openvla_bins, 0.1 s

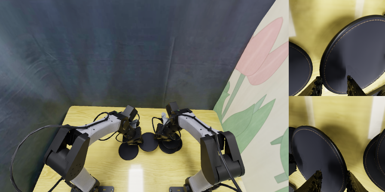R 72 231 794, -49 59 64, 87 34 36, 31. L -25 251 787, 47 64 61, 88 -36 -30, 30. Camera 816, 1 -68 -74

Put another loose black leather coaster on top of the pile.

145 127 130 128 136 136 83 145 125 131 128 135 136 80
